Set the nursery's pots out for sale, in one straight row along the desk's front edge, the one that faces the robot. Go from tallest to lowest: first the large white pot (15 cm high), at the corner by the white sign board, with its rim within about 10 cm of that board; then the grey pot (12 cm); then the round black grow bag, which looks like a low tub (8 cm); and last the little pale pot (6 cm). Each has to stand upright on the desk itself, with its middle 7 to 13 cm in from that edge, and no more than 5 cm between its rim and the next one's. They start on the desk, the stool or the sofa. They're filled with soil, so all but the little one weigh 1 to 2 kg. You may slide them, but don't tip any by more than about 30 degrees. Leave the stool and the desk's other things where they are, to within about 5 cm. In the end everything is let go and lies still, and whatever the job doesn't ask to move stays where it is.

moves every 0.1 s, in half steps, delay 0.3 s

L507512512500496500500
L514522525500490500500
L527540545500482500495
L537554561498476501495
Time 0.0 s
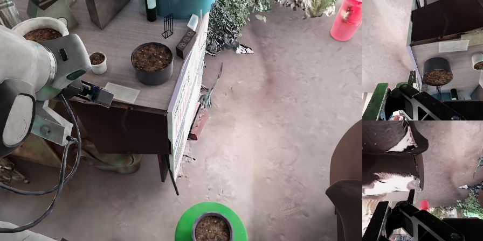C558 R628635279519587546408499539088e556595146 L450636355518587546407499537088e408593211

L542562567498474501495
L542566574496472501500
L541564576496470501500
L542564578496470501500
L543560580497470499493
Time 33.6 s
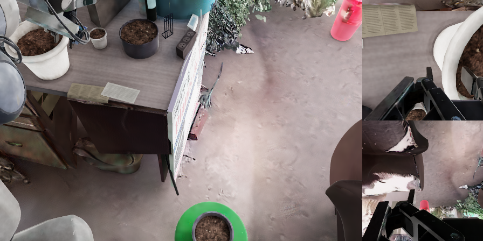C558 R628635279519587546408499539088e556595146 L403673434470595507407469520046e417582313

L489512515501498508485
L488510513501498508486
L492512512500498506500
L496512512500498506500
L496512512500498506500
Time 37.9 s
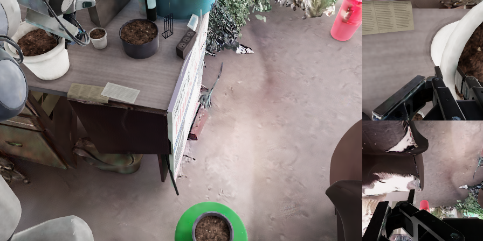C558 R628635279519587546408499539088e556595146 L401675436469595506407468520023e416584315

L498484505
L500488506
L502492506
L502496506
L502500506
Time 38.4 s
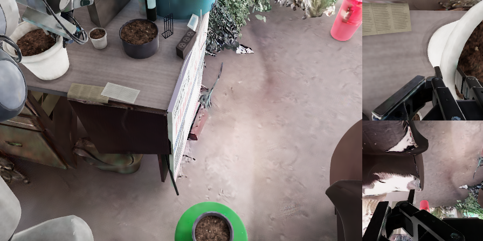C558 R628635279519587546408499539088e556595146 L400673435468595506407467519024e416583314

L502500506
L502500506
L509502505
L514502503
L528502500
L542502496
L560504489
L575504483
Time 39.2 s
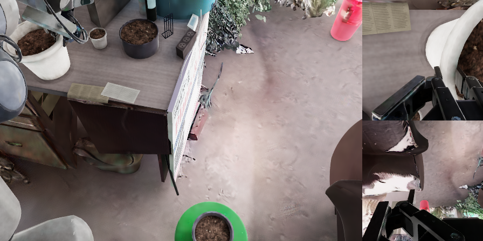C558 R628635279519587546408499539088e556595146 L401672436468594507408467520024e417583314

L584506477
L586506472
L585506470
L581508470
L578508469501494502490
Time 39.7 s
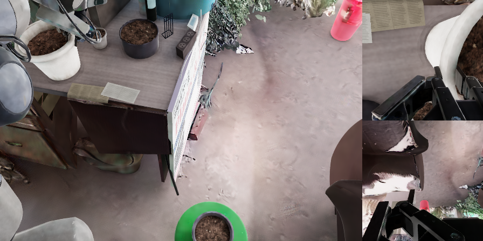C558 R628635279519587546408499539088e556595146 L413671435468594508408467521024e420582314

L578508469500494500490
L578508469498494501490
L578508469498494501490
L578508469500494500490
L578508469500494500490
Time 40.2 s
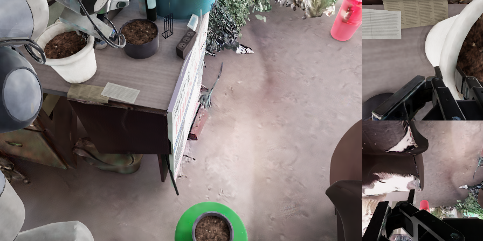C558 R628635279519587546408499539088e556595146 L429671432467594508408466522024e425581313

L578508469
L580508468
L581508470
L581508470
L580508473500494500490
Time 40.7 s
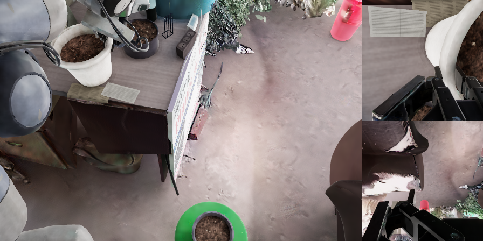C558 R628635279519587546408499539088e556595146 L444671429467594508409466521024e429581312

L580506473499494498490
L578506475497494499490
L579506477497494499490
L581506481497494499490
L584508484499494498490
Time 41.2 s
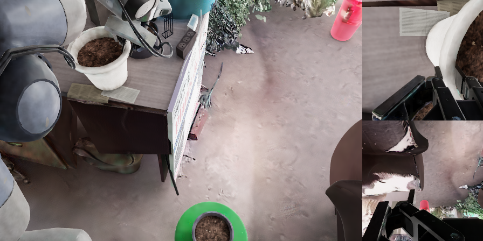C558 R628635279519587546408499539088e556595146 L459671425467594509409465522024e433581312

L587512485499494498490
L588514489497494497490
L587518491497494497490
L579520494497492497490
L560522500497492497490
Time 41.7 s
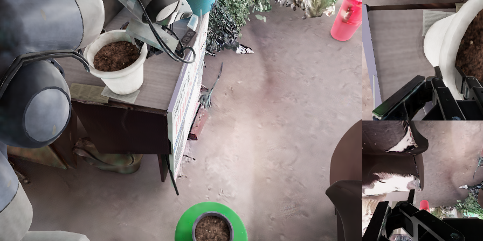C558 R628635279519587546408499539088e556595146 L473670420466593510409465522024e438581312

L551522503497494497490
L545522504497494497490
L538522504497494497490
L538524504497494497490
L538524504495494498490
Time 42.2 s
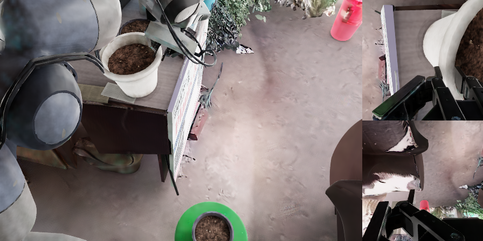C558 R628635279519587546408499539088e556595146 L483669418466594510409465521024e441582313

L538524502495494498490
L532524505495494498490
L530524505497494497490
L529524503497494497490
L526524505497494499490
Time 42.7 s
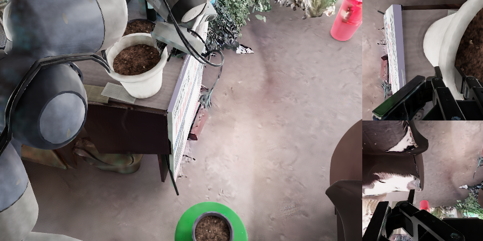C558 R628635279519587546408499539088e556595146 L487669417466594509409465521024e443583314

L525522503497494499490
L523522504497496499490
L519524505497496499490
L516522507497496499490
L514522507497494499490
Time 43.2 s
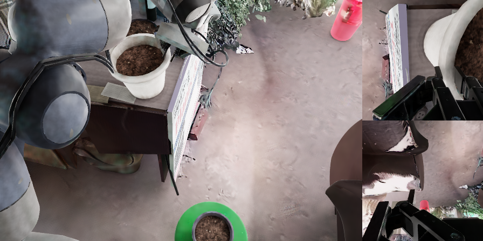C558 R628635279519587546408499539088e556595146 L490669417466594509409465521023e443584315

L514522507497494499490
L514524507497494499490
L511522506
L509520505
L501516504
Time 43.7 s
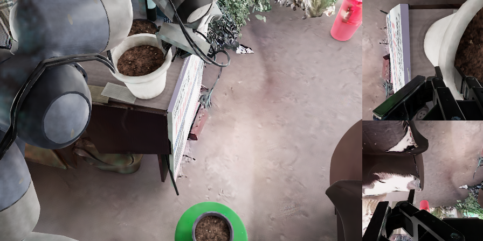C558 R628635279519587546408499539088e556595146 L490670417466594509408465520023e444585315

L496512501
L491508499
L488506498
L488506498
L488506498
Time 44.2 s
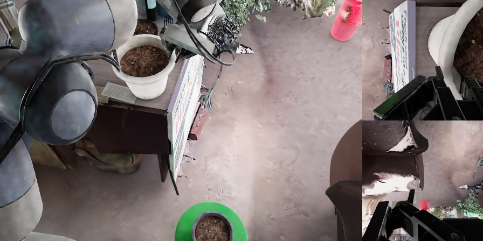C558 R628635279519587546408499539088e556595146 L493671418467594508408466519021e445587317

L491506499
L493508499
L496508500
L498508501
L500510500
L500510500
L500510500
L500510500498500501516
L500510500498500501516
L500510500498500501516
L500508500498500501509
L511508500
L511508500
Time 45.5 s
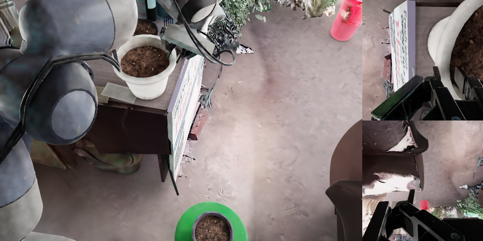C558 R628635279519587546408499539088e556595146 L492672418466594508408465519037e445587318

L510508498
L510506498
L510502498
L510498498
L508498499
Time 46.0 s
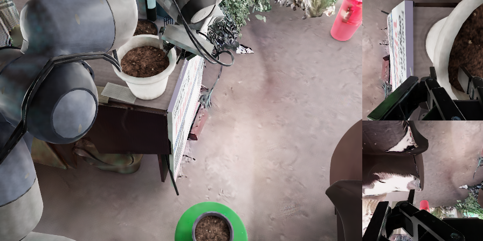C558 R628635279519587546408499539088e556595146 L492673418466594507408465519037e445587318

L509490496499500498508
L509484496499500498508
L515460494499500498508
L519438493
L499422503500494496512
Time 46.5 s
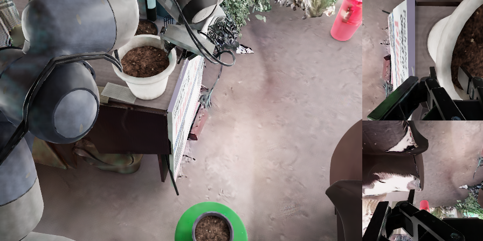C558 R628635279519587546408499539088e556595146 L493672418466594508408465519044e446588318

L477414511503488492512
L445432524504482488531
L421450529506478487520
L407464531506476487519
L428476520506482489506
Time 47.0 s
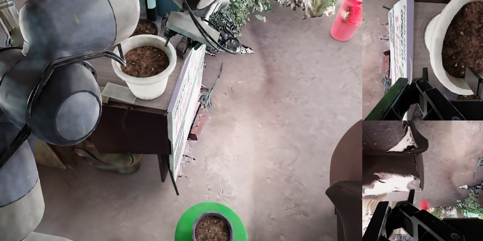C558 R628635279519587546408499539088e556595146 L493660421467594509407466514057e446587318

L433484520508482488511
L433486522510482487511
L424488526510478487511
L436490517509482490500
L432494518511480489500
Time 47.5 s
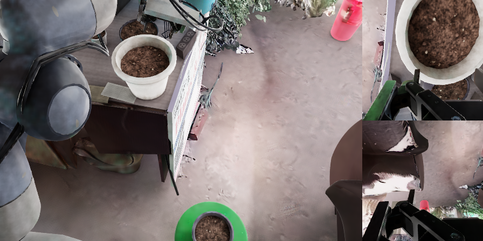C558 R628635279519587546408499539088e556595146 L479656430472595509404471501087e441586318

L431496521511478489500
L422496527513476489500
L433496516511480489500
L432500518511480489500
L431506521511478489500
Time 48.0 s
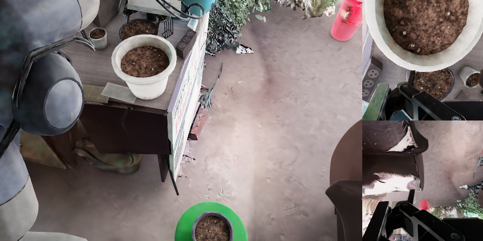C558 R628635279519587546408499539088e556595146 L466656438475596512404476488087e437586319

L425510528513476490500
L439510520512480491500
L441518524511478489500
L441528530513476489500
L434536539515474488500
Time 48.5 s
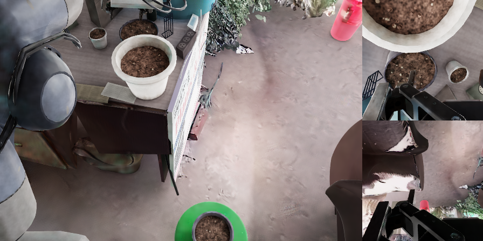C558 R628635279519587546408499539088e556595146 L452656445476596516405481475087e434586320

L446534532513480489500
L446540532513480489500
L447546534513478490500
L442550538515474490500
L452544530512478491500
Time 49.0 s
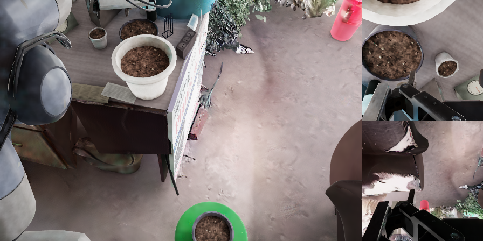C558 R628635279519587546408499539088e556595146 L441660453477595521408486462087e431588322

L454546529512480491500
L457544528512480493500
L460542529512482493500
L461538526511484496500
L466532522509486496500
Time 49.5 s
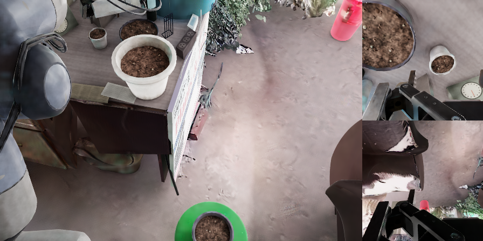C558 R628635279519587546408499539088e556595146 L433669459478594525414492450087e429592325

L472522517509488496500
L476516516507490497500
L477510513507492497500
L477510513508492499500
L477510513508492499500
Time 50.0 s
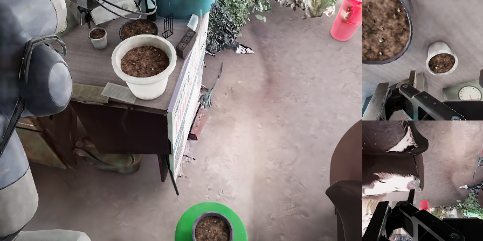C558 R628635279519587546408499539088e556595146 L428675463478594527417496444087e428594328

L475512514506492500500
L475514514506492500500
L479510513506494500500
L483504511506494500500
L485500510504496500500
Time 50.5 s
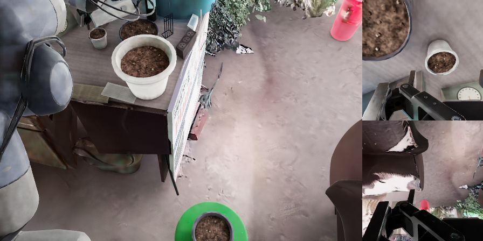C558 R628635279519587546408499539088e556595146 L426677464478593528419498441087e427595329

L486496508
L486496508
L487498505
L487498505
L491500504
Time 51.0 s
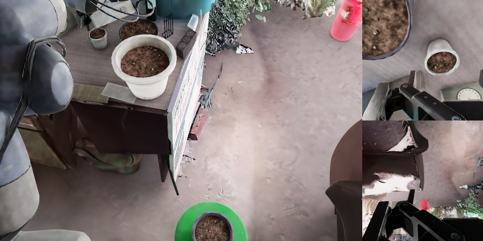C558 R628635279519587546408499539088e556595146 L425678465478593528420499440087e427596329

L494500502
hold
hold
hold
hold
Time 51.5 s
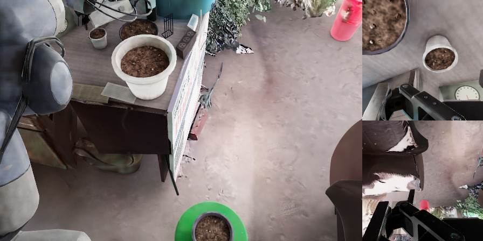C558 R628635279519587546408499539088e556595146 L424678466477593529421500439087e426597330

L497520503
L493540509
L487564516
L481580523
L480578525
L481570527
L483556526
L484544526
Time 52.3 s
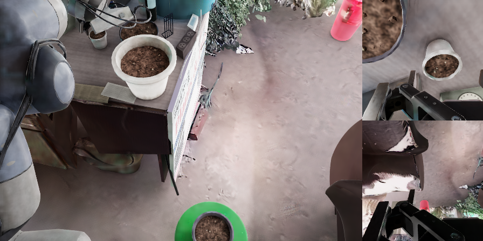C558 R628635279519587546408499539088e556595146 L422689468477593529421499439087e426600333

L487528520
L490518517
L492510512
L495504509501500502493
L496500506501500502493
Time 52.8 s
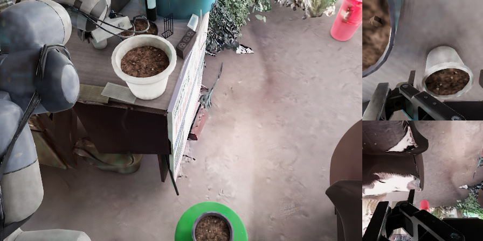C558 R628635279519587546408499539088e556595146 L420698471477593529421500439087e425606337

L496498506501500502493
L496496506
L498496505
L497498503
L497498503
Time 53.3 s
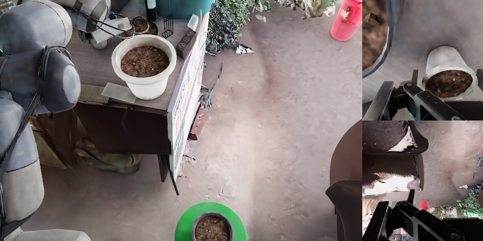C558 R628635279519587546408499539088e556595146 L419699471477593529421500439080e425608338

hold
hold
hold
L502500499500500500487
L501500497500500500487
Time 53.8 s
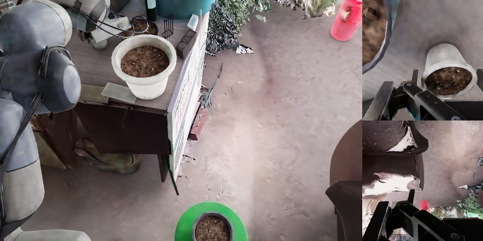C558 R628635279519587546408499539088e556595146 L419699472477593530421500439080e425608338

L499500498500500500487
hold
hold
hold
hold
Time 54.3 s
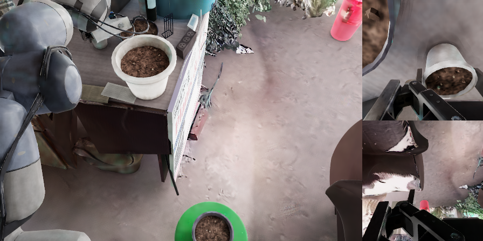C558 R628635279519587546408499539088e556595146 L419699472477593530421499439070e426608338

hold
hold
hold
L499500498499500498460
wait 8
L506500498
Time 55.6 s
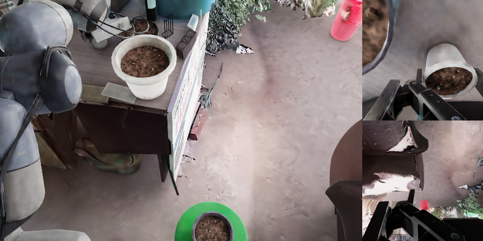C558 R628635279519587546408499539088e556595146 L419699472476593530421499439070e425608338

L508500499
L508488499
L507478497
L506470498
L504462499
L501464497
L500470496
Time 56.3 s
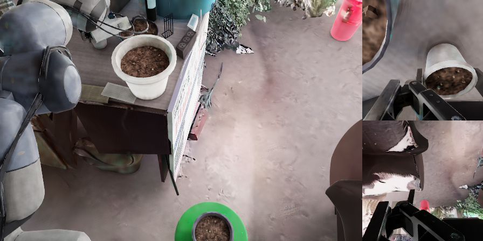C558 R628635279519587546408499539088e556595146 L419698472477593530421500439070e425608338

L501478493
L501484493
L501486493
L501486493
L501486493
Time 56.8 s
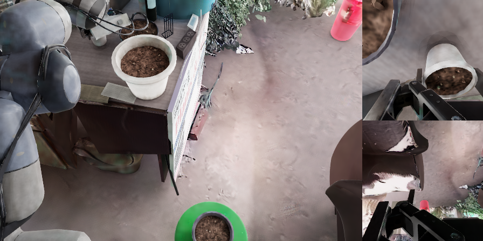C558 R628635279519587546408499539088e556595146 L419696473477592531421501439070e425607337

L500488496
L501492497
hold
hold
L500504500
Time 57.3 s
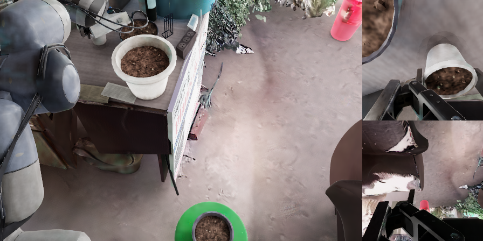C558 R628635279519587546408499539088e556595146 L419693472477593529421500439070e425606337

L500504500
L500504500
L500504500
L500504500
L500504500
L500504500
L500504500
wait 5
L487500494
L475498486501496502490
L453496469503492501490
L435492455503488501490
L432486448503488501490
L424480440502484499490
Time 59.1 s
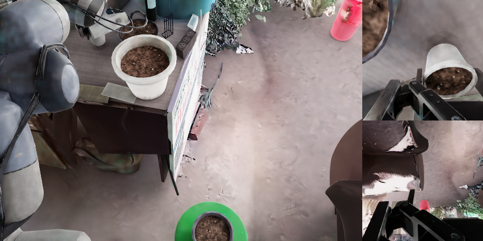C558 R628635279519587546408499539088e556595146 L417695471477593528421499438070e424605336

L425478435502484499490
L421478432502482499490
L440482440503484501490
L438484443503484501490
L435484444503484501490
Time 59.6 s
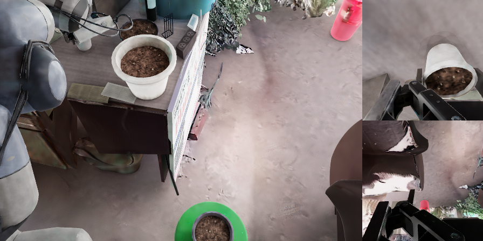C558 R628635279519587546408499539088e556595146 L402694463475593527425499433070e421600332

L426486443502482499490
L436486452504484499490
L431486456504484499490
L428488460504484500490
L420490461503484501490
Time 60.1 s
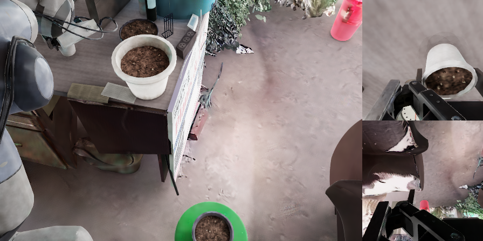C558 R628635279519587546408499539088e556595146 L389694455473593524431499428070e417595328

L436490469503486501490
L434490475504486500490
L429490479504488500490
L432492482504488500490
L431494482502490499490
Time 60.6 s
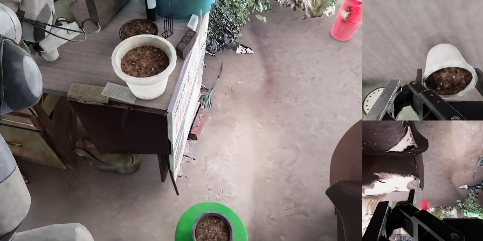C558 R628635279519587546408499539088e556595146 L375694450471593522437499422070e414594325

L435496489502494499490
L446498494
L452500500503498501490
L461504505
L467506509
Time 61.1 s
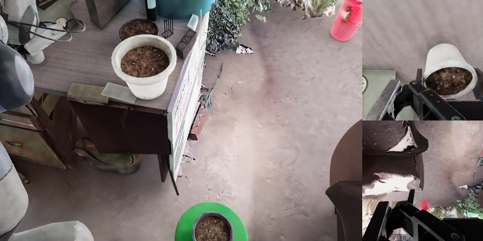C558 R628635279519587546408499539088e556595146 L362694446470593521442500419070e411594325

L474508510503498501490
L479510513
L482512514
L483512516
L485514517
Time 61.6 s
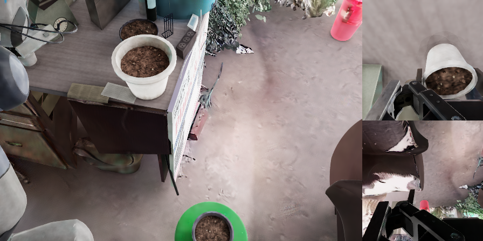C558 R628635279519587546408499539088e556595146 L357695444470593520443500418070e409594324

L487514516
L490510517
L490508517
L490502517
L490500517
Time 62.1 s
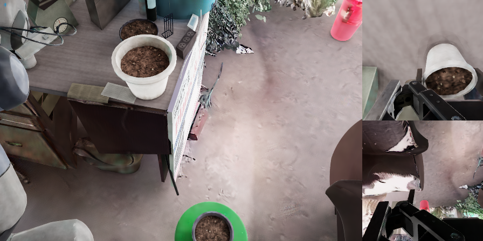C558 R628635279519587546408499539088e556595146 L356698444470593520444500417070e408595325

L490498517
L490498517
L491498514
L496500510
L499502507
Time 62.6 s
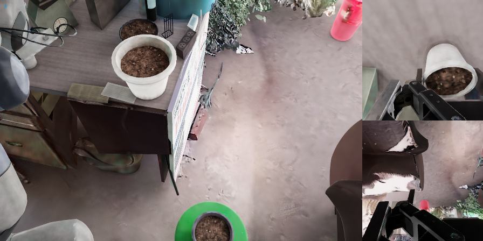C558 R628635279519587546408499539088e556595146 L356698445470593521444500417070e408596326

L501500504
hold
hold
hold
hold
